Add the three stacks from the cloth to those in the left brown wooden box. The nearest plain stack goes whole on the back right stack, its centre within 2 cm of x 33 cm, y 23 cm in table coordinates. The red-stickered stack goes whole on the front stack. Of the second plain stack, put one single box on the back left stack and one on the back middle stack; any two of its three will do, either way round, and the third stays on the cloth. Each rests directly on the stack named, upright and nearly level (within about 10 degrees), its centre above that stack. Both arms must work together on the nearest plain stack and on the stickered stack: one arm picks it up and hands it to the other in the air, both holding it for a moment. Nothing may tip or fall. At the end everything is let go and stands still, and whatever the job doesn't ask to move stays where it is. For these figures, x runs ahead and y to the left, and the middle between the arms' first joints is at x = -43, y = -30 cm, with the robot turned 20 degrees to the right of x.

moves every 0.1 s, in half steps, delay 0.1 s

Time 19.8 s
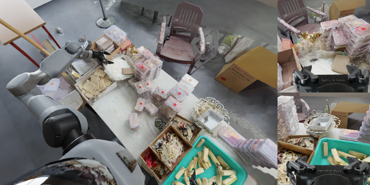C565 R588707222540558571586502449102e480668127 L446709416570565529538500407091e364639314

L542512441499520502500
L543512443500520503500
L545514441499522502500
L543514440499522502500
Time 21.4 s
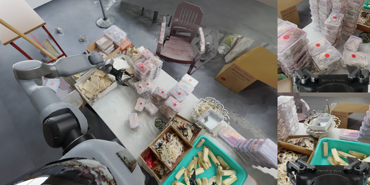C565 R588707222540558571586502449102e480668127 L480722372571569485480500402091e372628328

L534528448501518506500e503578490
L551524443497516500500
L552518451501516498500
L547522451500516500500
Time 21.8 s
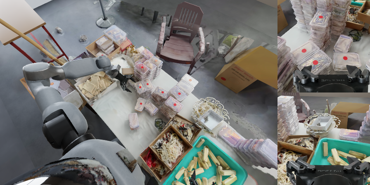C565 R588707222540558571586502449102e480668127 L489728361567571476466500406091e376638330

L547522448500514500500
L550520450500514500500
L547522448500514500500
L549522449500512500500
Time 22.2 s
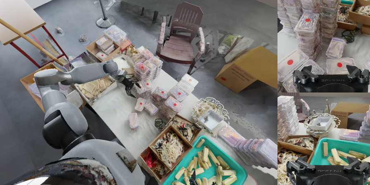C565 R588707222540558571586502449102e480668127 L497733352564571470458499409091e380648329

L528514469500506500500
L526510472498504499500
L528514473500504500500
L530516467e520538493
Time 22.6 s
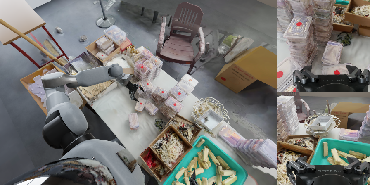C565 R588707222540558571586502449102e480668127 L504736345562571467454499411091e384655329

L519508482500504500500e513526492
L515504486
L516506489
L515510484
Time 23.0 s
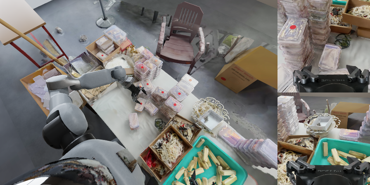C565 R588707222540558571586502449102e480668127 L507738342561571465452499412091e387659328

L514506485
L512504491
L509504492
L509504492
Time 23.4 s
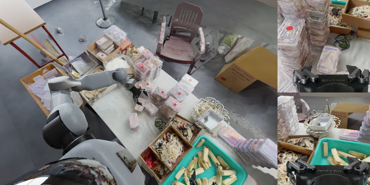C565 R588707222540558571586502449102e480668127 L510739339561571465452499412091e388661327

L509504492
L509504492
L508502493
L505502496
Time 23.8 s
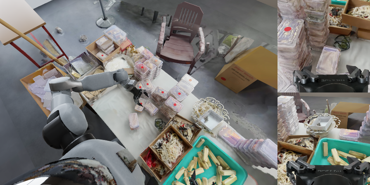C565 R588707222540558571586502449102e480668127 L511740338561571465452499412091e389662327

hold
hold
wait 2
L513516492500502500500
L525532486
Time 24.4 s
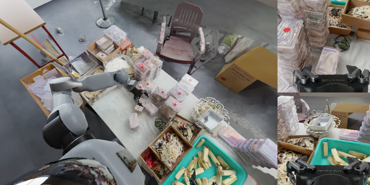C565 R588707222540558571586502449102e480668127 L512741337561571465451499413091e390664327

L529540482
L524538488
L520530490
L511518496
